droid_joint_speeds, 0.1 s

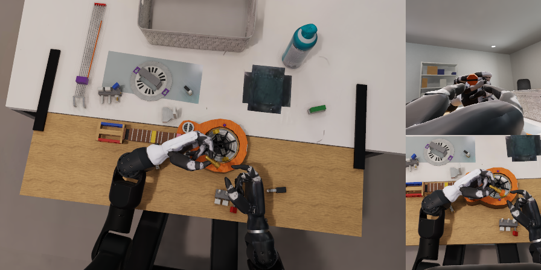R joints -3 -18 23 -21 26 4 -21, 389 -89 168, 37 79 49, 91 -40 -4, 27, tips -16 94 167, -16 145 178, -33 104 137, -39 104 115, -53 104 115. L joints -29 -2 0 12 -9 9 -50, 413 -35 193, -51 -71 49, 86 -45 25, 8, tips 42 113 145, 40 154 143, 50 116 106, 63 116 91, 86 113 82. Camera 297 -33 1038, 20 3 -98, 14 -99 0

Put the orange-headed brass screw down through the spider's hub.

[-0.06, 0.09, 0.04, -0.02, -0.03, 0.09, -0.07, 0.50, 0.000, 0.000, 0.000, 0.000, 0.000, 0.000, 0.000, 0.000, 0.000, 0.000, 0.000, 0.000, 0.000, 0.000, 0.000, 0.00, 0.00, 0.00, 0.00, 0.00, 0.00, 0.00, 1.00, 0.000, 0.000, 0.000, 0.000, 0.000, 0.000, 0.000, 0.000, 0.000, 0.000, 0.000, 0.000, 0.000, 0.000, 0.000]
